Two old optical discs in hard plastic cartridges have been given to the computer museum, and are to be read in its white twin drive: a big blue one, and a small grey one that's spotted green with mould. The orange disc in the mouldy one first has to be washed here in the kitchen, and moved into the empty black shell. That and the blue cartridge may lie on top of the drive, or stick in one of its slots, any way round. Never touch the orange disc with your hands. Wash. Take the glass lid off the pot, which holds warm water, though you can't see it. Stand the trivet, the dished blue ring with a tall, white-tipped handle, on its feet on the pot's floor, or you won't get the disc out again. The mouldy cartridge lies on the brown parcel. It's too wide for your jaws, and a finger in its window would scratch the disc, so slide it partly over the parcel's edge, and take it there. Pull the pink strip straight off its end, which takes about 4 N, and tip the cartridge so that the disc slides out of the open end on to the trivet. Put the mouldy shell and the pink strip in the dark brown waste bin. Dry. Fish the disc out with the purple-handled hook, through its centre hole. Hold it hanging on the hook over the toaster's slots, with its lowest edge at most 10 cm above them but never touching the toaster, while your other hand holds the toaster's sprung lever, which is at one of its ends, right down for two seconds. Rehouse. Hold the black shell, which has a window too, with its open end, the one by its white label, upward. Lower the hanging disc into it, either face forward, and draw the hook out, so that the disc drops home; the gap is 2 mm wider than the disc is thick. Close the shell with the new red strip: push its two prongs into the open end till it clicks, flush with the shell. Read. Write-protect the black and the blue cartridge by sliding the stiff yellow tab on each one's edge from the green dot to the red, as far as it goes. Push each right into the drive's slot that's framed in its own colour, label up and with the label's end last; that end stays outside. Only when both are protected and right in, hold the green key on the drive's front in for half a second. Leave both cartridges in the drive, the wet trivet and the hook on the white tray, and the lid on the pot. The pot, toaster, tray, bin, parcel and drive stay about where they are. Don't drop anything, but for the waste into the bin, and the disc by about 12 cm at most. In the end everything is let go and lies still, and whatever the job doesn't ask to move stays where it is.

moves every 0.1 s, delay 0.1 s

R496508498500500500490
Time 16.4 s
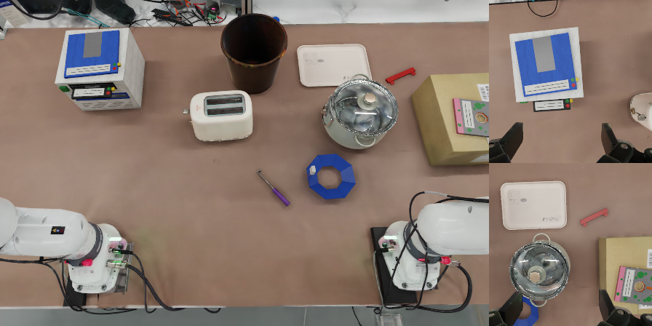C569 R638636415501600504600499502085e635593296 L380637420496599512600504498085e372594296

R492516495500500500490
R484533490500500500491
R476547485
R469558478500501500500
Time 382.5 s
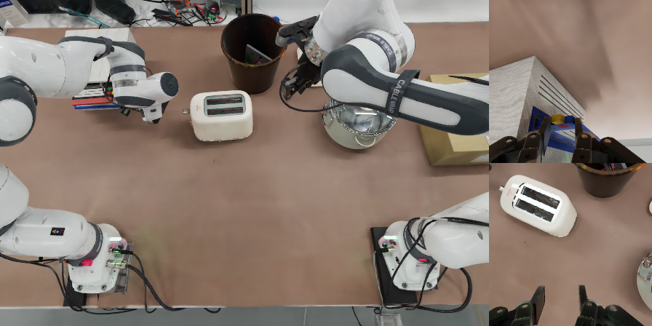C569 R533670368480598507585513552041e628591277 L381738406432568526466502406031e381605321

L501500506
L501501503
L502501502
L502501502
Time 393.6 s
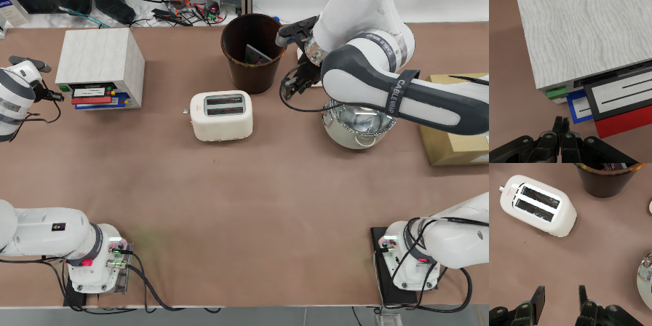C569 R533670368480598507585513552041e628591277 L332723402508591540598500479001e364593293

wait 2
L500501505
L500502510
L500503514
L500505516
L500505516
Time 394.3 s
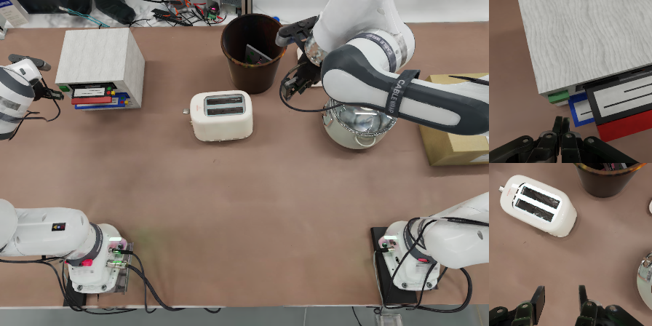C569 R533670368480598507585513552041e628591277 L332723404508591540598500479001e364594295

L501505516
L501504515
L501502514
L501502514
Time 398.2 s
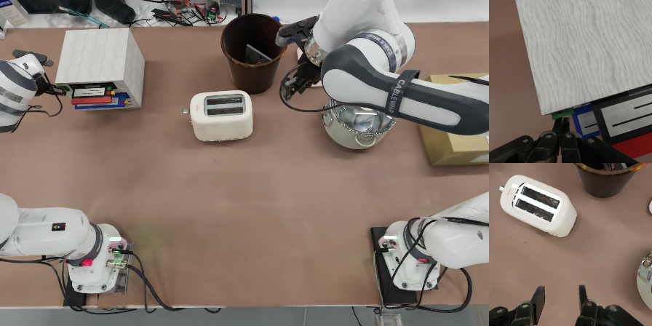C569 R533670368480598507585513552041e628591277 L332725408509592538598499478001e364595299

L503461464502499501540
L504451457501499501540
L507445450501499500540
L509444446501499499540
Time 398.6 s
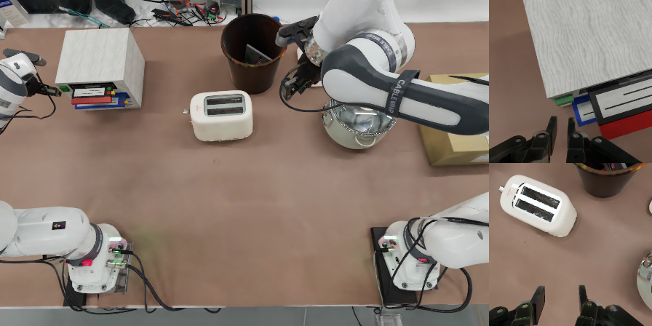C569 R533670368480598507585513552041e628591277 L331716403508592539598501478019e364593289

L510452448501499499540
L510461452500499500540
L509474461500499501537
L508483469499498502525
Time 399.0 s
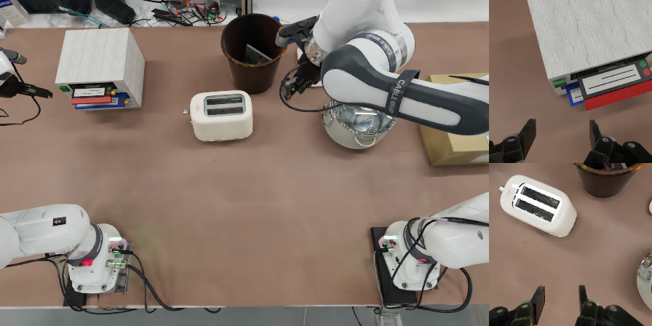C569 R533670368480598507585513552041e628591277 L331701392510591541597499477066e367592269

L507493477499498502512
L506499483498498502500
L505503486
L503504487498498502500
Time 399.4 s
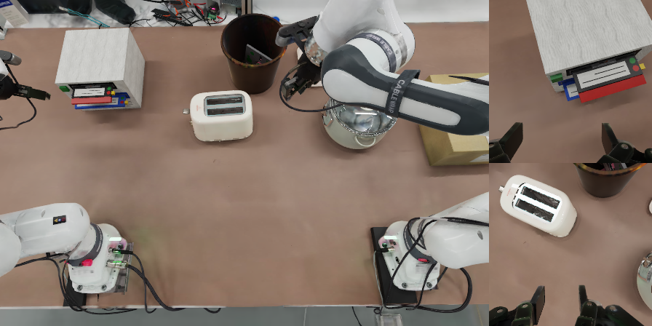C569 R533670368480598507585513552041e628591277 L332697389510591541597499477085e369593262

L503503487
L502503488
L503501489
L502499492
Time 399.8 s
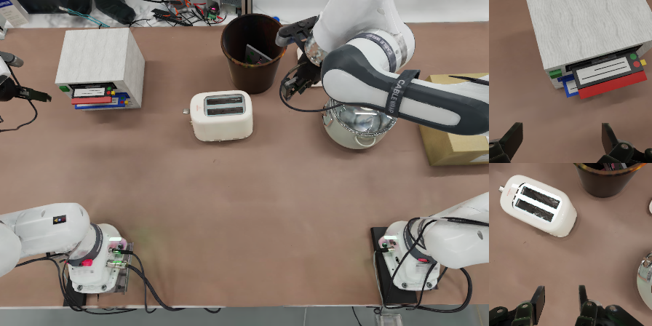C569 R533670368480598507585513552041e628591277 L333699387509591539598500478085e369593261

L501498495
L500498498
hold
L499500502
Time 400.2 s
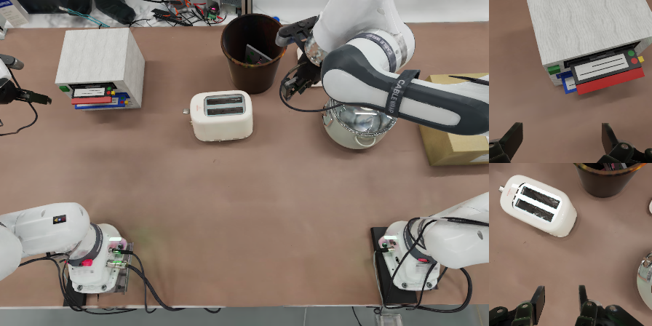C569 R533670368480598507585513552041e628591277 L333698385508591540598500479085e370593258

L499501503
L499501503
L499501503
L499501503
L499501503
L499501503
L499501503
L499502503
L499502502
L499502502
L499501502
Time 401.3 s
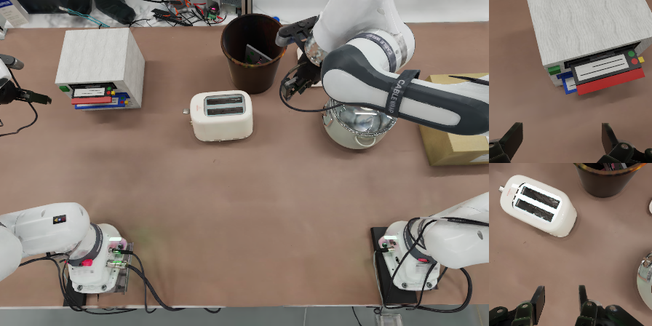C569 R533670368480598507585513552041e628591277 L333698385508591540598500479085e370593258

L499500502
L500499502
L500498502
L500498502
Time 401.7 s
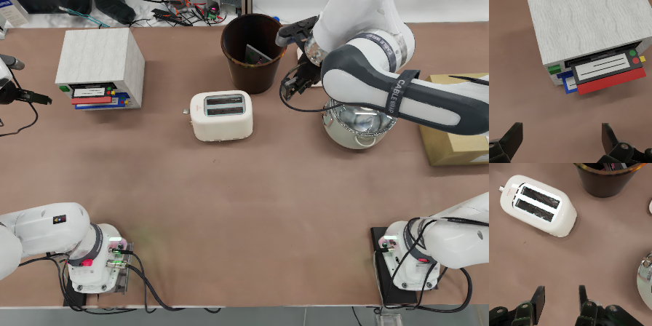C569 R533670368480598507585513552041e628591277 L333698385508591540598501479085e370593259

hold
hold
hold
hold
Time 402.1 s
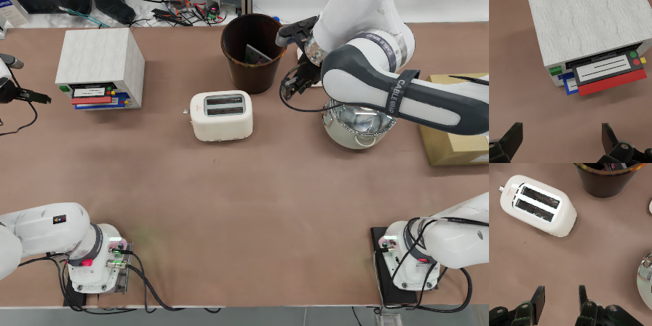C569 R533670368480598507585513552041e628591277 L333698386508591540598501479085e370593259

hold
hold
hold
hold
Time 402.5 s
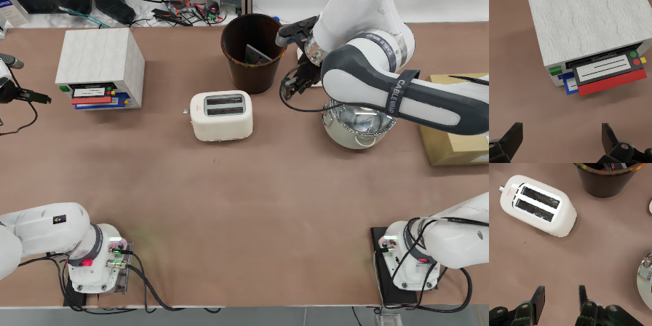C569 R533670368480598507585513552041e628591277 L333698386508591540598501479085e370593259

hold
hold
hold
hold
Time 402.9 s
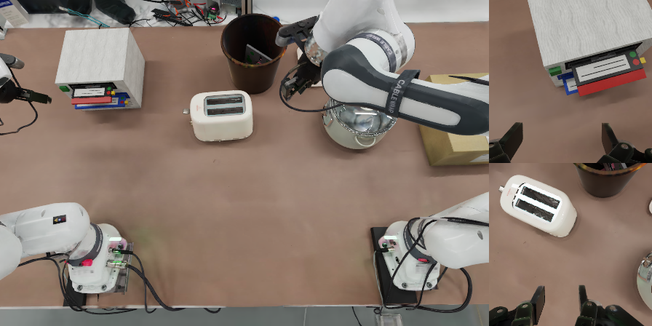C569 R533670368480598507585513552041e628591277 L333698386508591540598501479085e370593259

hold
hold
hold
